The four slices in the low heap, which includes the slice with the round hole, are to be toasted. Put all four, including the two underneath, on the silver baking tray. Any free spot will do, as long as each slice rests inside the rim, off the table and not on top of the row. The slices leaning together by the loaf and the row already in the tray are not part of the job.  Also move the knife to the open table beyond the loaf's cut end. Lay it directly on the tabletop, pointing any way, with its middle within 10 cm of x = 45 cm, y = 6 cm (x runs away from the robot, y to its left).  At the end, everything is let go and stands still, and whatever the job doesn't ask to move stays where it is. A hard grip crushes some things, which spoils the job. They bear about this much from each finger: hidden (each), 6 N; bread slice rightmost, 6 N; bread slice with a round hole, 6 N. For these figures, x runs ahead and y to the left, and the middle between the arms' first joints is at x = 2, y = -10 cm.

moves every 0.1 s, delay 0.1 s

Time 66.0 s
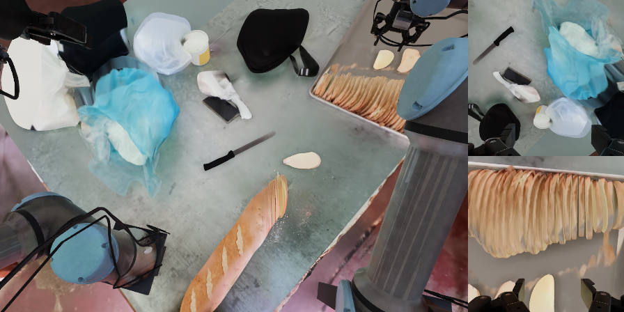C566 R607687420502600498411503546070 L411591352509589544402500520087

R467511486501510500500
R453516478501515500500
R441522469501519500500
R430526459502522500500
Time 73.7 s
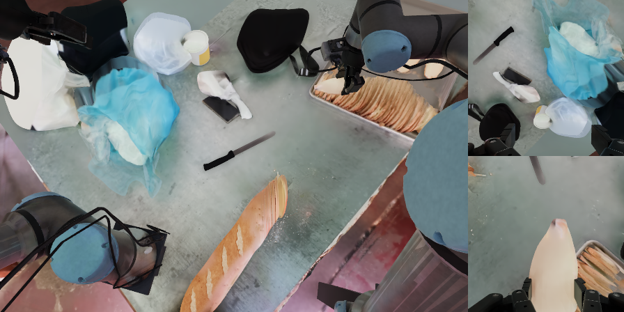C566 R561673375500600500487500599053 L411591352509589544402500520087

R500498501
R500498501
R501498501
R501498501
R501498501
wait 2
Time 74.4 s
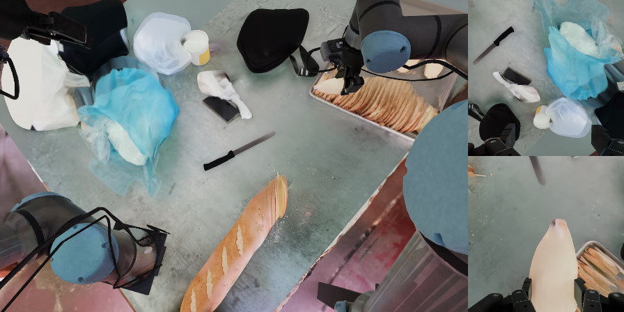C566 R561673375500600500487500599053 L411591352509589544402500520087

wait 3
R501501503
R504503513500497500500
R508506528500493500500
R515512545500488500500
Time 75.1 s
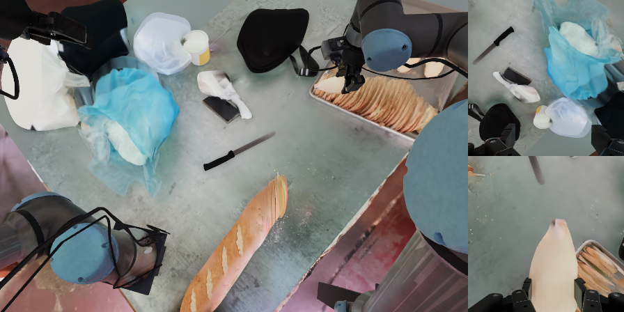C566 R562673377500600501486500599053 L411591352509589544402500520087

R521518563499482500500
R528525578499477500500
R535532589499473500500
R541541596499470500500
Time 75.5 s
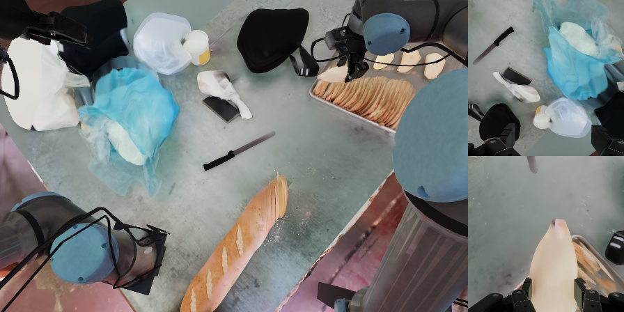C566 R567676393500600500471500596053 L411591352509589544402500520087

R546549599500468500500
R550558598500466500500
R552565593500465500500
R553571585499464500500
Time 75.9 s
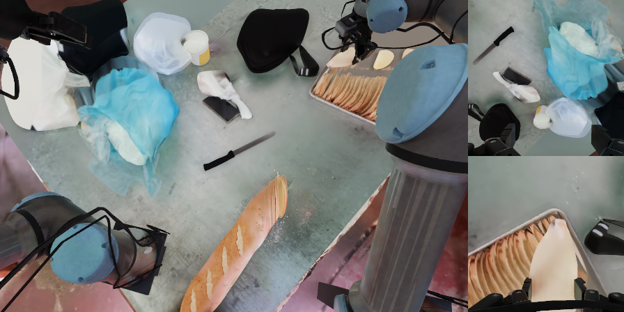C566 R578688417500600501446500584053 L411591352509589544402500520087

R553574575499464500500
R551575563499466500500
R547573552499468500500
R543569540500471500500
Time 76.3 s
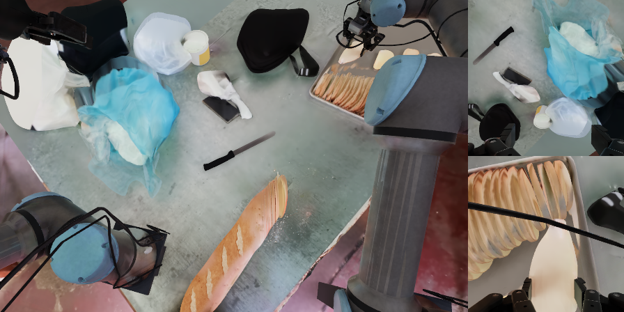C566 R590704435500600500424500565053 L411591352509589544402500520087

R536562530500475500500
R529552521500480500500
R521539513499485500500
R513527507499491500500
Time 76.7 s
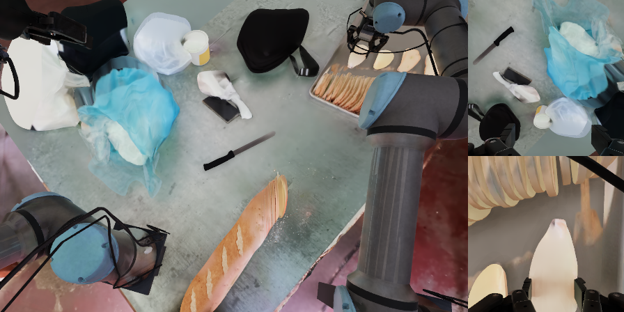C566 R599718443500600501413500549053 L411591352509589544402500520087

R507517503499495500500
R503511501
R501507500
R500505500
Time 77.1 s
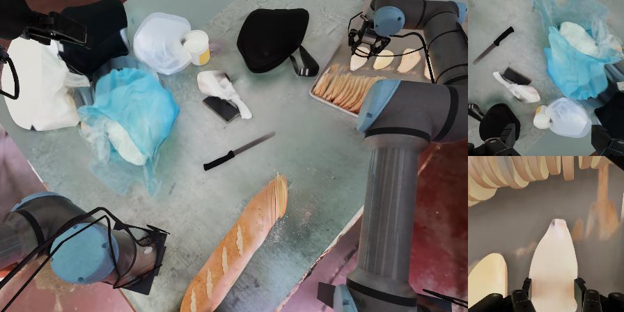C566 R601721444500600500411500545053 L411591352509589544402500520087

R500504499
R500503499
hold
hold
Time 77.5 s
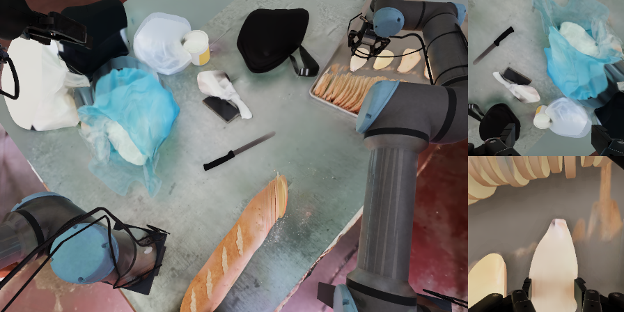C566 R601722444500600500410500545053 L411591352509589544402500520087

hold
hold
hold
R500498501
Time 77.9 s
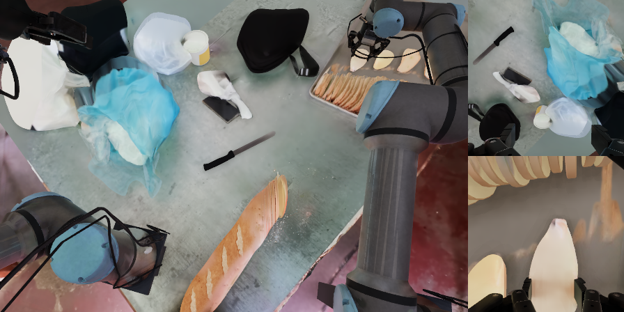C566 R601723443500600499411500545053 L411591352509589544402500520087

R500497501
R500497501
R500497501
R500497501500500500519
R500497501500500500519
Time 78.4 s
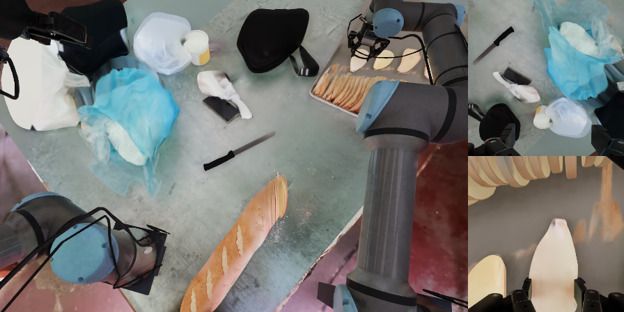C566 R601722443500600499411500545053 L411591352509589544402500520087

R500498501500500500519
R500499500500500500519
R500494500500500500506
R500489499
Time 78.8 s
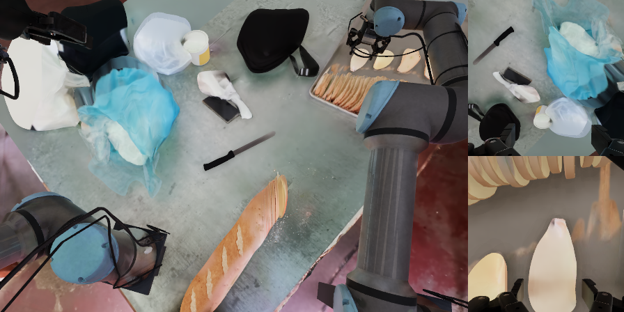C566 R601721444500600500411500545072 L411591352509589544402500520087

R500473498
R501459497
R507445487
R513436478
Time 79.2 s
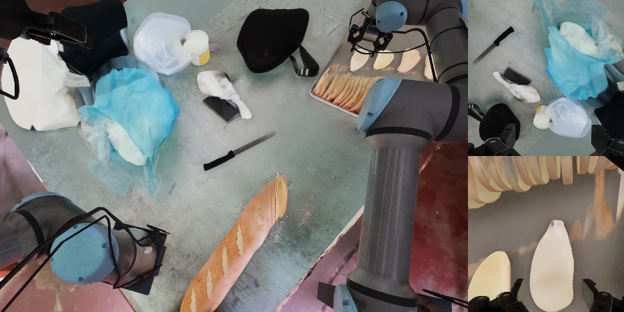C566 R601714443500600500411500545072 L411591352509589544402500520087

R522433463
R529433451
R525450458
R527454453
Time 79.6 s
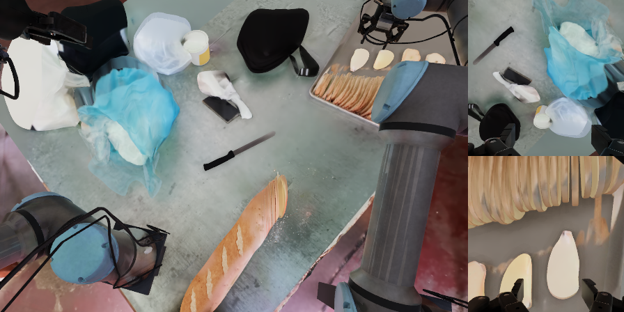C566 R606698435500600500411500545072 L411591352509589544402500520087

R528456451
R522467461
R516477471
R509487483
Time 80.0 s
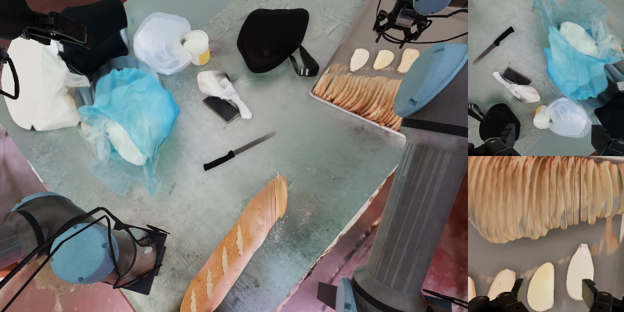C566 R612688425500600500411500545072 L411591352509589544402500520087

R505494491
R502498495
R501500498
R501500499
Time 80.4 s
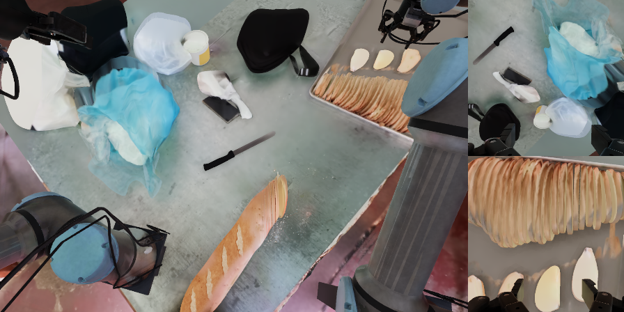C566 R613687423500600500411500545072 L411591352509589544402500520087

hold
hold
hold
hold
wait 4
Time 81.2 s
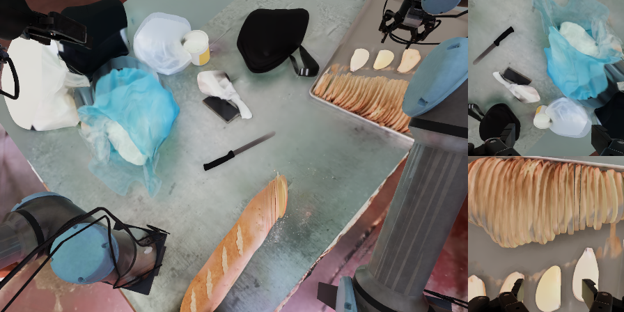C566 R614687423500600500411500545072 L411591352509589544402500520087

R499502499
R499502499
R499502499
R499502499
R499502499
hold
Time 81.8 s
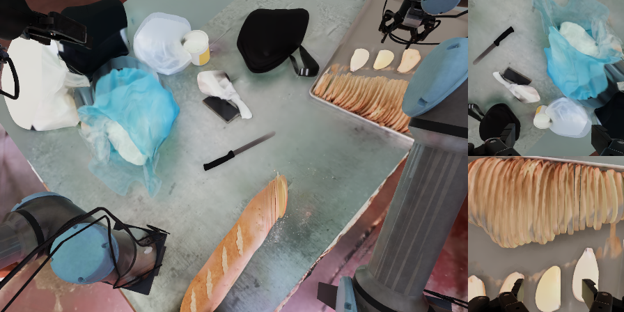C566 R614687423500600500411500545072 L411591352509589544402500520087

done
